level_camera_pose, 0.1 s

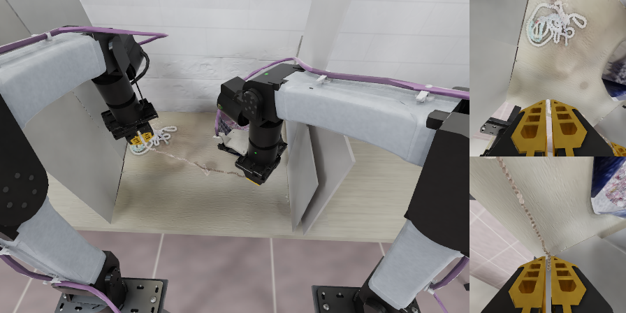R 62 467 308, 2 100 3, 58 -3 82, 3. L -214 438 393, 1 99 11, 86 -6 50, 3. Camera 583, 1 79 61, 100 -2 0
R516617327502600503558497582003 L446609348501599511586494550003

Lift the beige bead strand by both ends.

R518611326496600506554497584000 L445610344500600506588497547000
